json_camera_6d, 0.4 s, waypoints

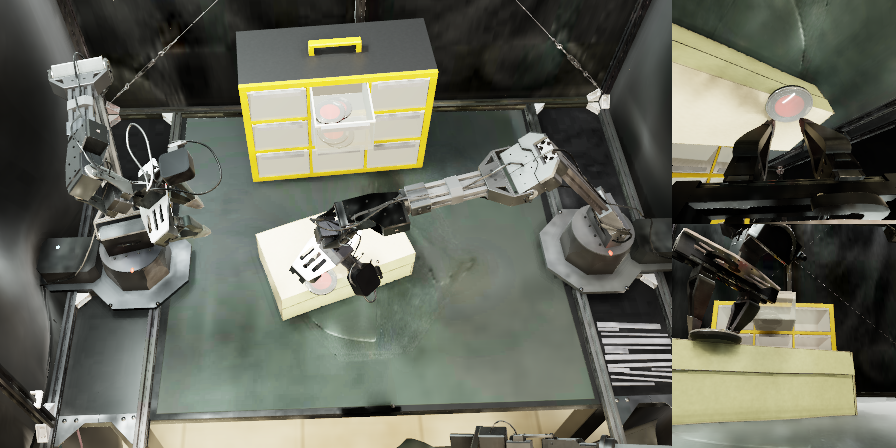R -47 87 1338, -27 45 85, -65 56 -51, 42. L -233 -10 1206, 68 25 69, -27 -79 55, 61. Camera 1264, 0 -56 -83
{"right": {"position": [-0.047, 0.087, 1.338], "rotation": [0.705, 0.694, -0.143, -0.655, 0.561, -0.506], "gripper": 0.042}, "left": {"position": [-0.233, -0.010, 1.206], "rotation": [-0.683, 0.556, 0.474, -0.267, -0.794, 0.546], "gripper": 0.061}}

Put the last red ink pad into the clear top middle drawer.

{"right": {"position": [-0.041, 0.072, 1.305], "rotation": [0.574, 0.809, -0.129, -0.702, 0.405, -0.586], "gripper": 0.042}, "left": {"position": [-0.233, -0.010, 1.206], "rotation": [-0.683, 0.558, 0.472, -0.270, -0.793, 0.547], "gripper": 0.061}}
